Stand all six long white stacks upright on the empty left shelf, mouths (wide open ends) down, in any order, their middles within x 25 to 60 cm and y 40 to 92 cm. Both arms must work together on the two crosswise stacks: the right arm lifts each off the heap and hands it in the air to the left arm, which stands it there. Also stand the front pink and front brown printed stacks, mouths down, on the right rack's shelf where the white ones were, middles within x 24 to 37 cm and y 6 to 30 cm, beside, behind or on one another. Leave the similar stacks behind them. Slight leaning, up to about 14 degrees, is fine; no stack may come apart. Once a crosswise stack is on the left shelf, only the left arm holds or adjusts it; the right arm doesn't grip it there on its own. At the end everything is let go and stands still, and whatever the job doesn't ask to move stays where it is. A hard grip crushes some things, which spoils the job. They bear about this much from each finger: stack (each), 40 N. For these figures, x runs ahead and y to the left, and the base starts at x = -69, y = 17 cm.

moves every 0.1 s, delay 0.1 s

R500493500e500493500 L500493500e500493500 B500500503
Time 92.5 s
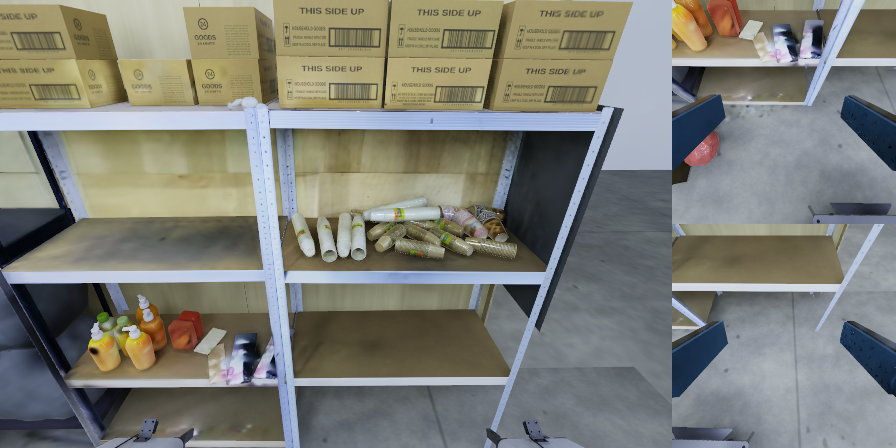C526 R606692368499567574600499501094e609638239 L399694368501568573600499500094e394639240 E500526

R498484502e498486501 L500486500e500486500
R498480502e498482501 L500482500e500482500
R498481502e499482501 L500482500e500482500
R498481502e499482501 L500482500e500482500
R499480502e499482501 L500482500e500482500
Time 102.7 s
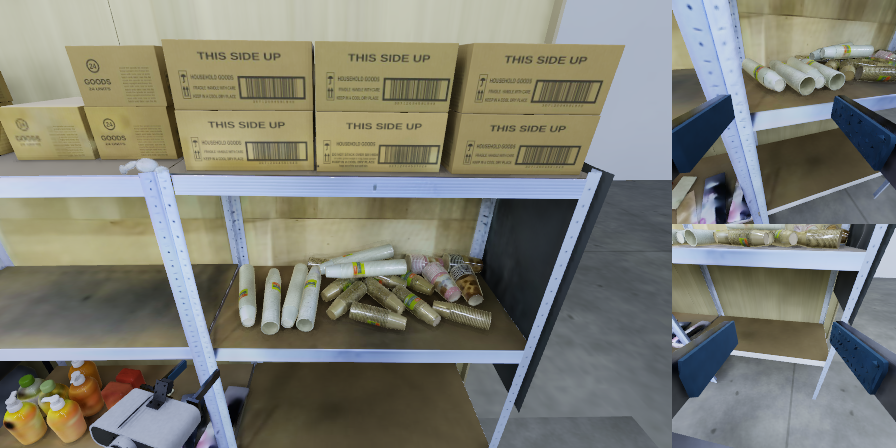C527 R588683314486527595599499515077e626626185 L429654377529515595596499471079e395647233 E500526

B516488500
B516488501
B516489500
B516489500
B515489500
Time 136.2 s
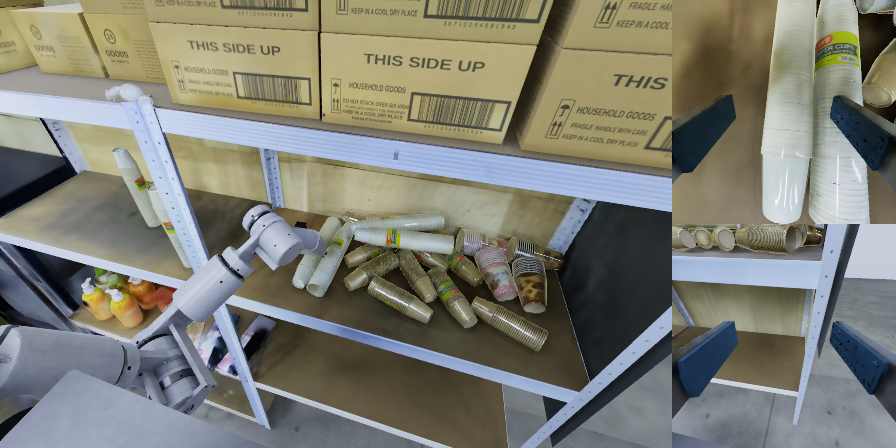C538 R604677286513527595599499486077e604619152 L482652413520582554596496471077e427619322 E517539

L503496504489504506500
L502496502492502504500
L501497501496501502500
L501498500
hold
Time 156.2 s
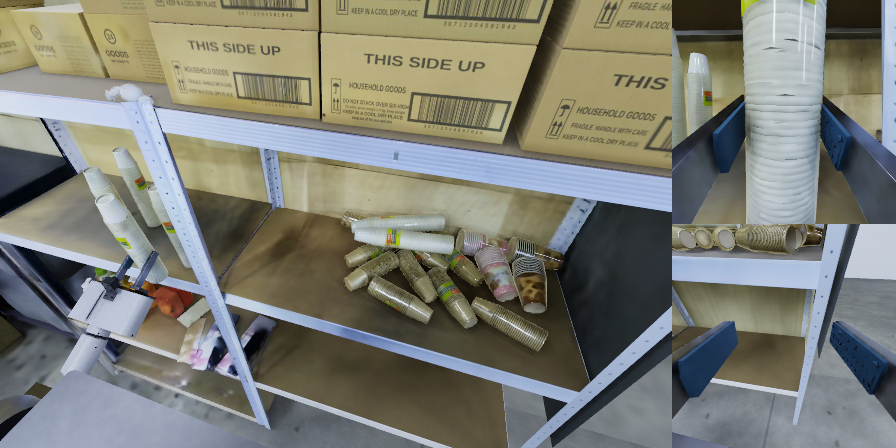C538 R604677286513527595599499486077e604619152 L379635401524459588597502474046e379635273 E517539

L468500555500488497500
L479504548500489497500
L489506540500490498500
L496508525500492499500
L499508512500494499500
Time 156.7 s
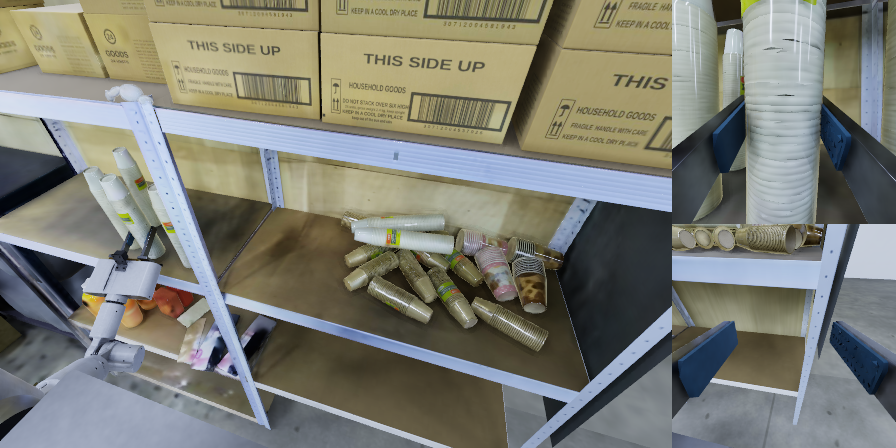C538 R604677286513527595599499486077e604619152 L368638422507458591600499492046e384632296 E517539

L500504505
hold
hold
hold
hold
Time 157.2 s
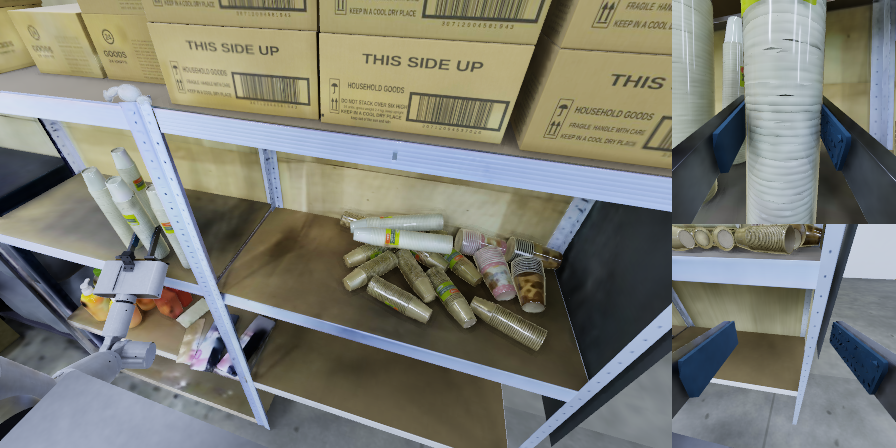C538 R604677286513527595599499486077e604619152 L369641424503459591600498496046e387631301 E517539

L500504500499500500500
L500509500498500500500
L500508500
L500506500
L500502500
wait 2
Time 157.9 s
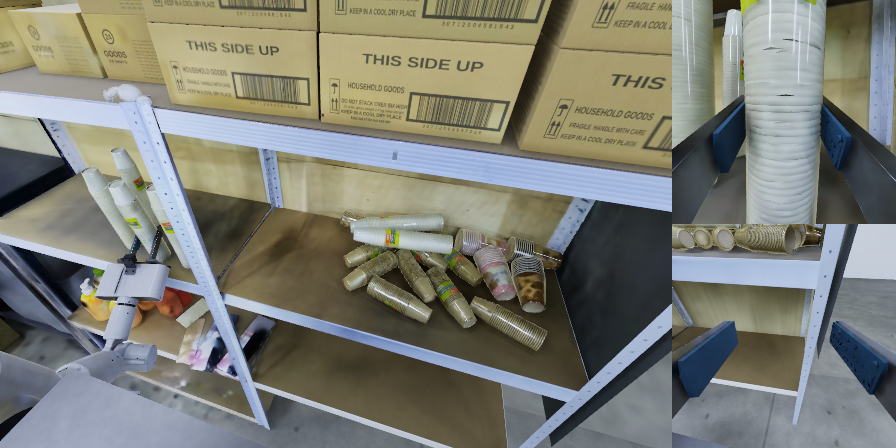C538 R604677286513527595599499486077e604619152 L369644423503460592600498496046e387630304 E517539

hold
hold
L500500500500500500532
L500500500500500500532
L500499500500500500522
L500500500500500500509
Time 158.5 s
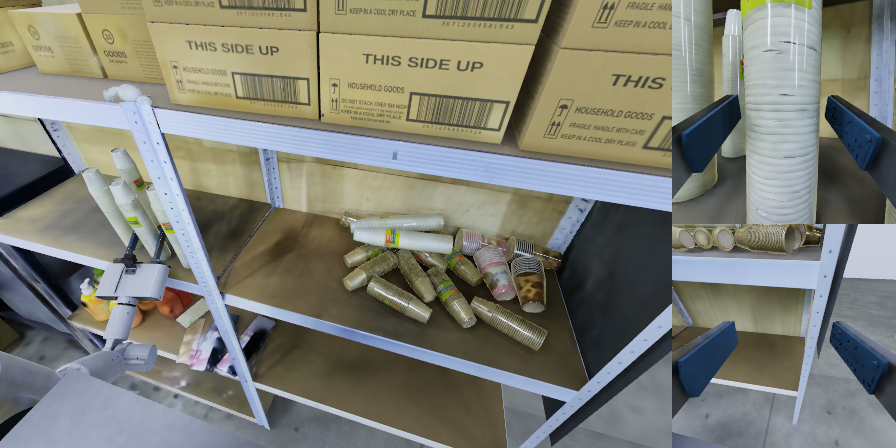C538 R604677286513527595599499486077e604619152 L369644423503460592600498496072e387630304 E517539

hold
hold
hold
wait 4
L500498491
L500497482
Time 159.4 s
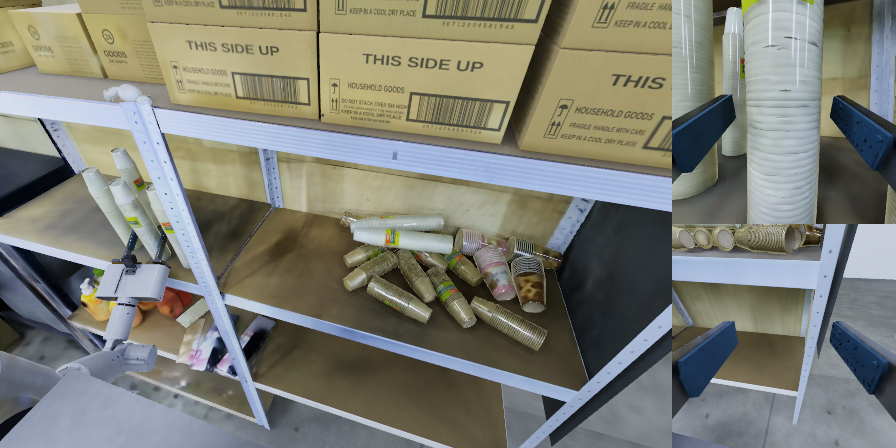C538 R604677286513527595599499486077e604619152 L369643423503460592600498496077e387630302 E517539

L498500468
L499499459
L499498456
L499498456
L499498465
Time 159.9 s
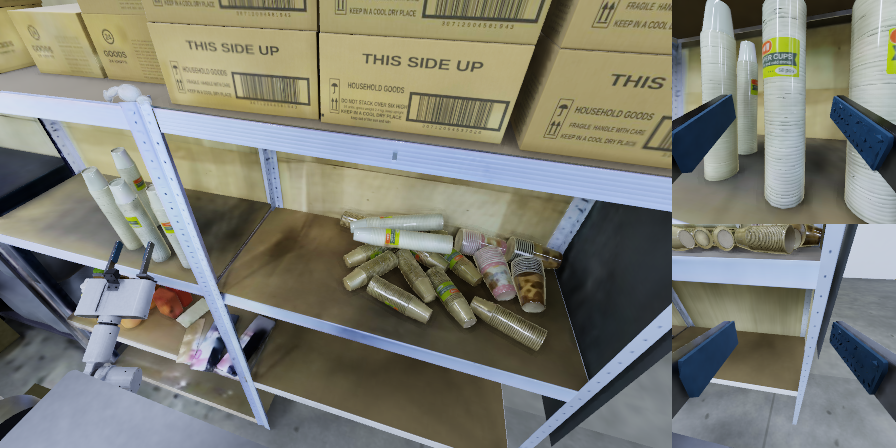C538 R604677286513527595599499486077e604619152 L367640403503459591600498496077e388637278 E517539

L499499475
L499501487
L500501497
hold
hold
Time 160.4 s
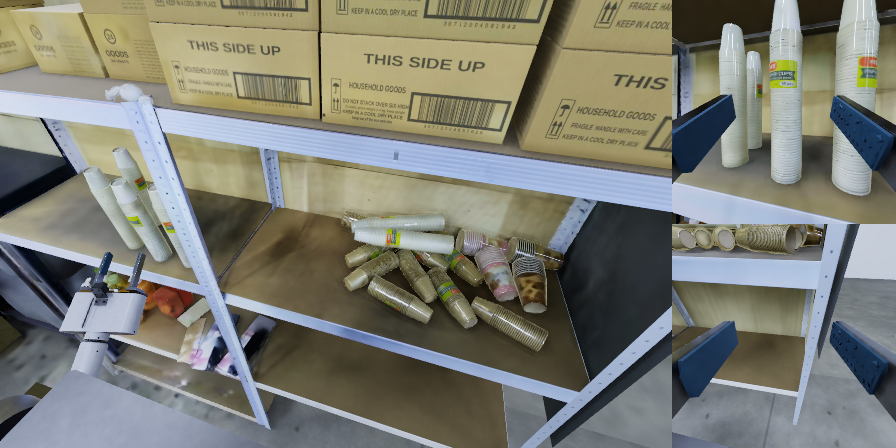C538 R604677286513527595599499486077e604619152 L367640396503460591600499497077e388638268 E517539

B502504503
B504509505
B507513507
B508516507
B509517508
B509517508
B509517509
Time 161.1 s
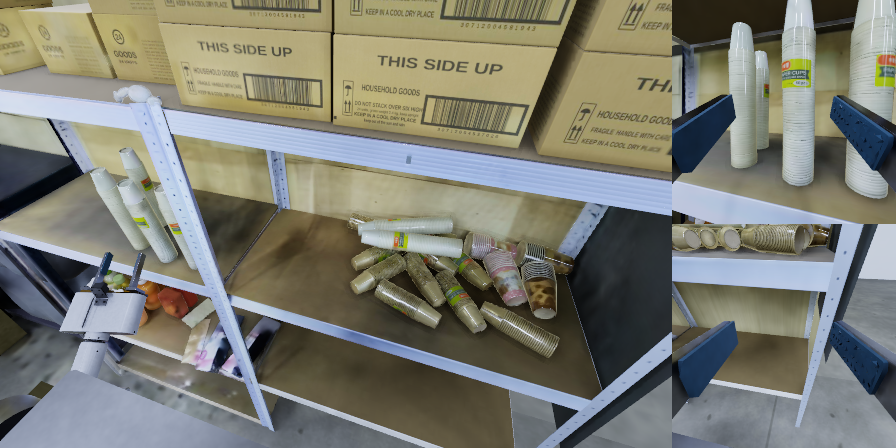C540 R602681287513527595599499486077e603623152 L365643396502460591600499497077e387642268 E517539

B509517509
B509517509
B509517509
B509517508
B509517508
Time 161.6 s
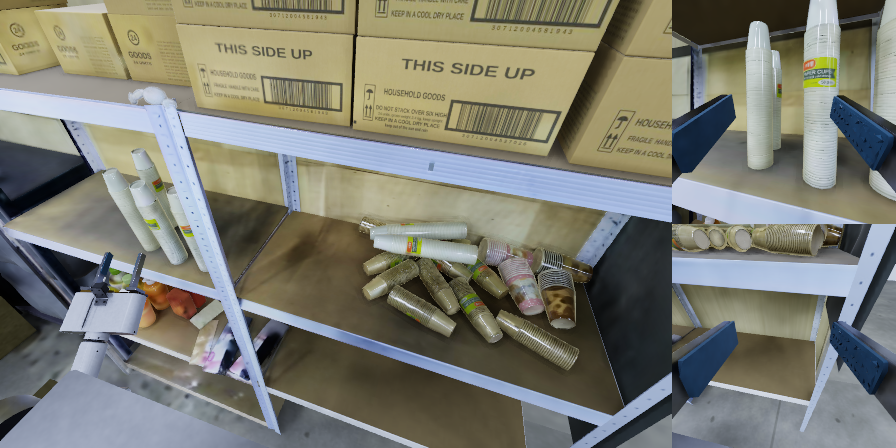C539 R600679283515527595599499485077e598621149 L364641396504460591600499495077e384640268 E517539

B508517508
B508517508
B508517509
B509517509
B509516509
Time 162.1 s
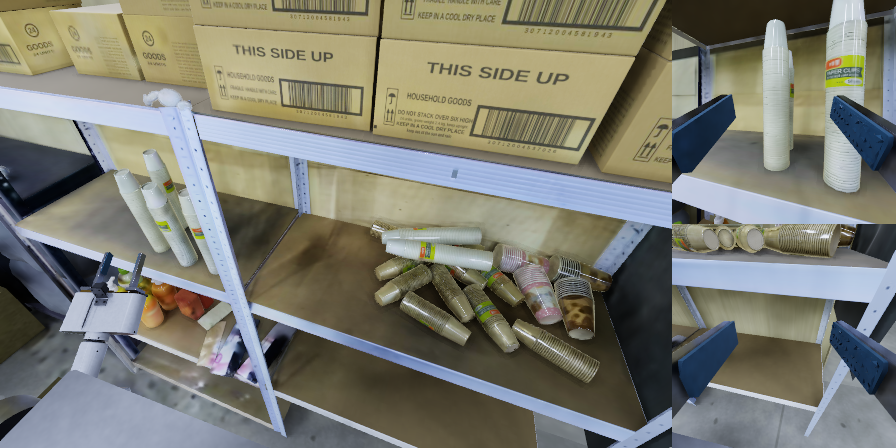C538 R600677287513527595599499486077e600619152 L363640397503460591600499497077e384638268 E517539

B509516509
B509517508
B509517508
B509517508
B509517509
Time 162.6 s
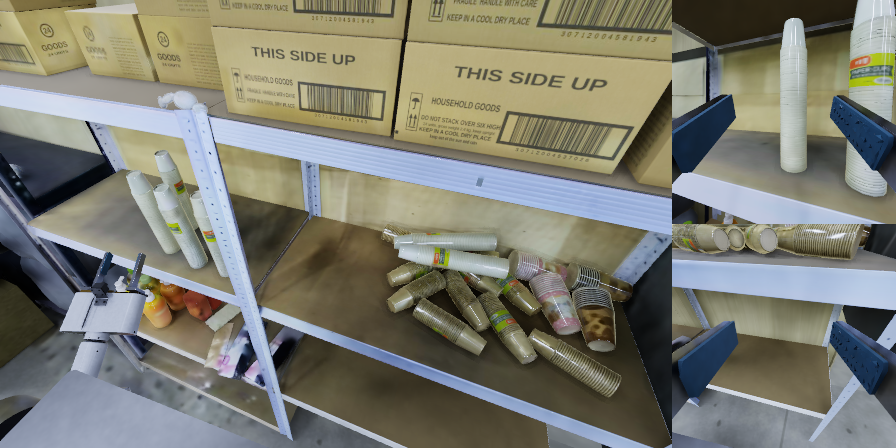C539 R607679285514527595599499485077e606621151 L371642398503460591600499496077e391640269 E517539

B509517509
B509517509
B509517509
B509517508
B509517508
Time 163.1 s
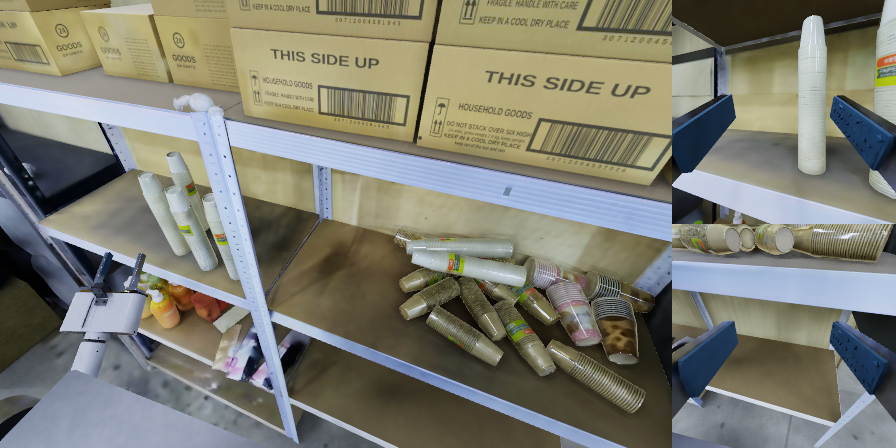C539 R599680285513527595599499487077e600622150 L362642393502460591600499497077e383641265 E517539

B509517508
B509517508
B509517509
B508517509
B508516509
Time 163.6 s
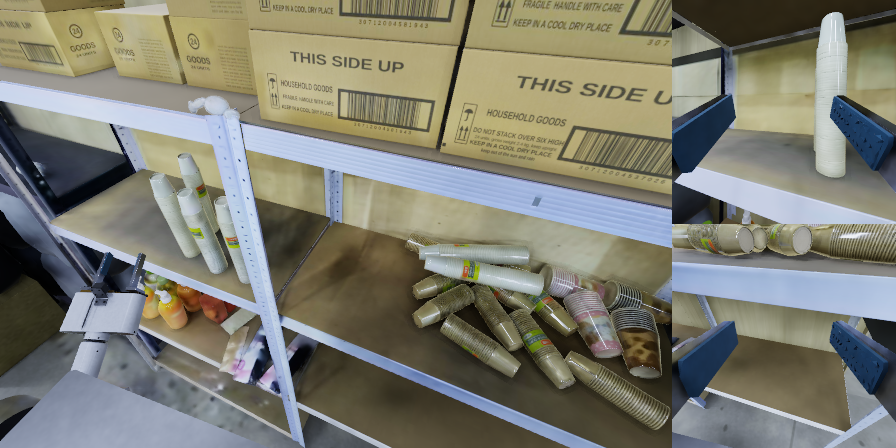C539 R604679288512527595599499487077e605622154 L366642396502460591600499498077e388640268 E517539

B509516509
B509516508
B509517508
B509517509
B509517509
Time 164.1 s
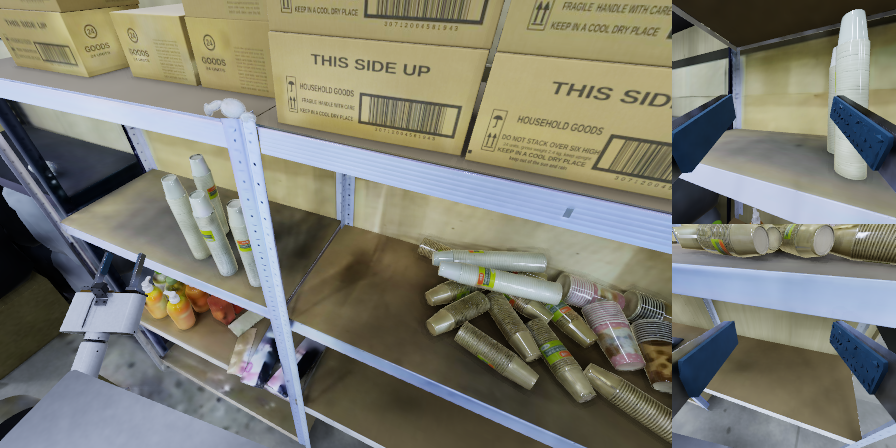C539 R599681286514527595599499486077e598623151 L363643397503460591600499496077e383642269 E517539

B509517508
B509517508
B509517508
B509517509
B509517509
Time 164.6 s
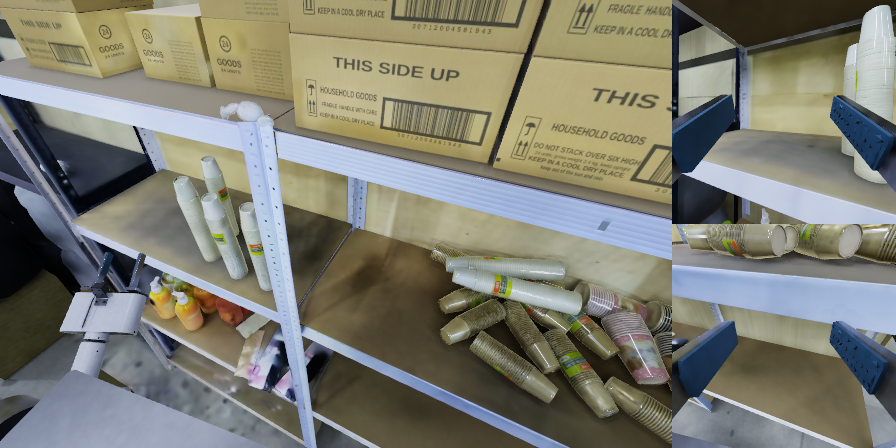C539 R602680286514527595599499485077e601622151 L366642397503460591600499496077e386641269 E517539

B509517509
B509517509
B509517508
B509516508
B509516509
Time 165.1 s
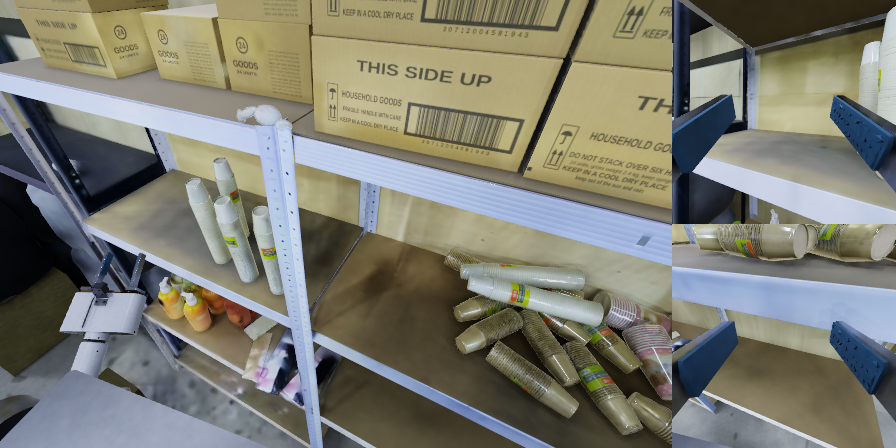C540 R604680285513527595599499487077e604622150 L367643394502460591600499497077e388641266 E517539

B509516509
B506512506
B504508504
hold
hold
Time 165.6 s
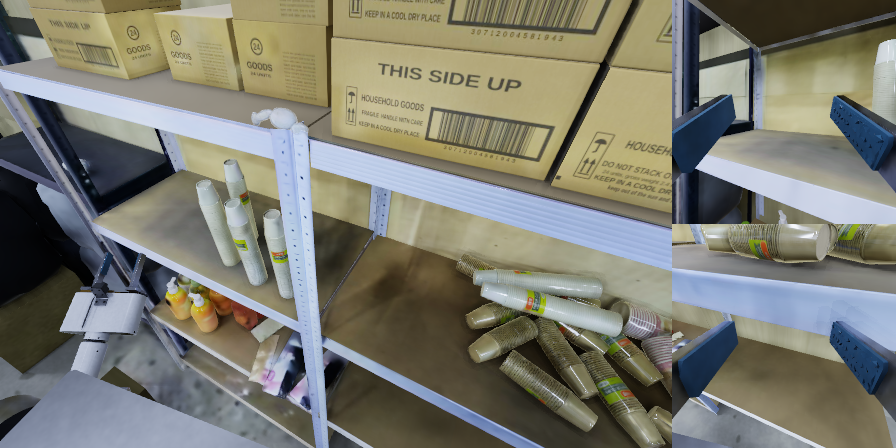C539 R601679285514527595599499486077e600621150 L365641396503460591600499496077e385640268 E516539

hold
hold
E414500
E414500
E457500
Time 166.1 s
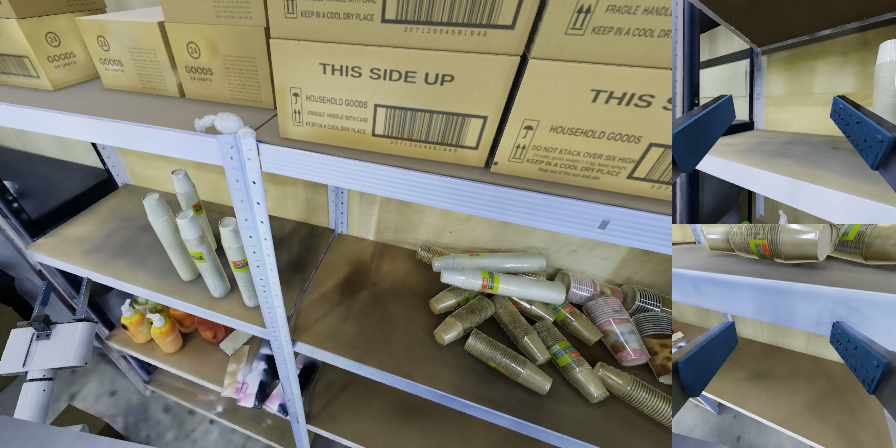C539 R592679300500527596600499501077e611621167 L342641375490460591599499511077e381640251 E508539

E492500
hold
hold
R492495498501499499500
R485490496503498498500
R474483499506495497500
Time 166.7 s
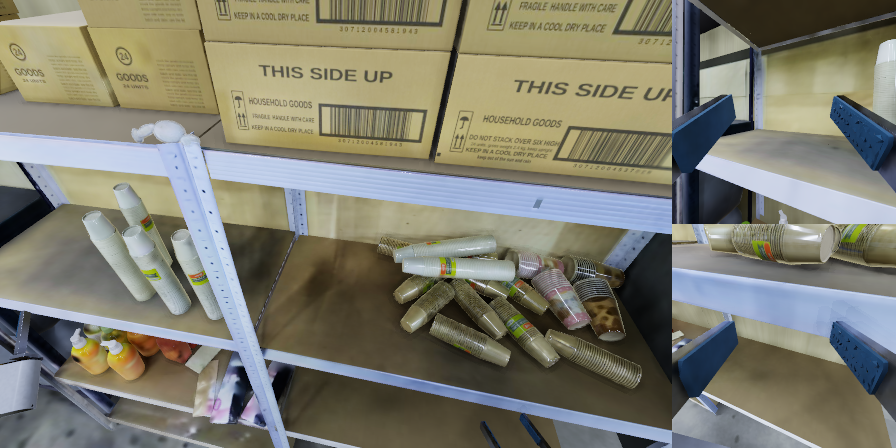C539 R582680313484526595598498517077e623623185 L325643348475460588596499526077e383642232 E500539

R465477502507494495500
R457472514509492493500
R452471524511490493500e493518524
R453472534510489492500
R455474541509490492500
